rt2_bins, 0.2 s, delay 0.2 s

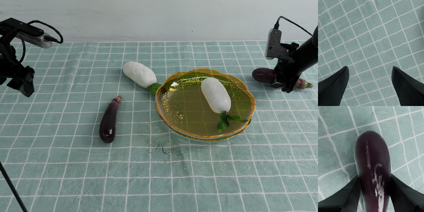R 601 -292 23, 44 14 -89, 87 -30 39, 40. L 441 363 141, 25 4 -97, -40 -91 -14, 67. Camera 1 46 521, 70 0 -71, 0 -100 -1

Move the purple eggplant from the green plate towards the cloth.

0 129 129 134 128 128 129 255 128 128 128 128 128 128 88
